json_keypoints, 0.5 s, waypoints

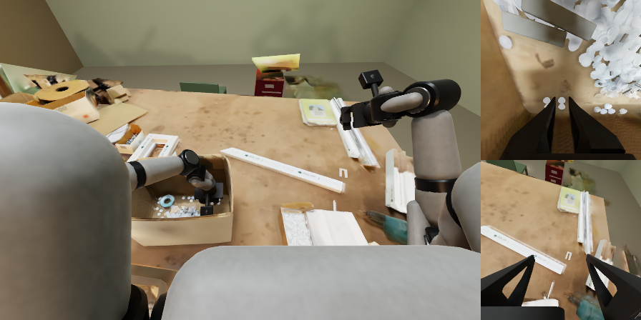R 553 -309 345, 75 -13 -65, 2 -98 21, 89. L 446 172 19, 3 1 -100, -4 100 1, 22. Base. Camera 62 58 659, 70 0 -72, 0 -100 0
{"right": {"points": [462.7, -294.3, 422.6, 551.9, -256.0, 333.3, 553.7, -362.7, 356.1]}, "left": {"points": [442.7, 170.9, 138.6, 445.4, 192.6, 18.8, 447.1, 151.0, 18.5]}, "base": [0.0, 0.0, 0.000]}

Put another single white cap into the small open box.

{"right": {"points": [462.6, -294.5, 422.3, 551.9, -256.1, 333.2, 553.8, -362.8, 355.8]}, "left": {"points": [442.7, 170.7, 134.4, 446.2, 185.3, 14.5, 447.3, 157.6, 14.4]}, "base": [0.0, 0.1, 0.000]}
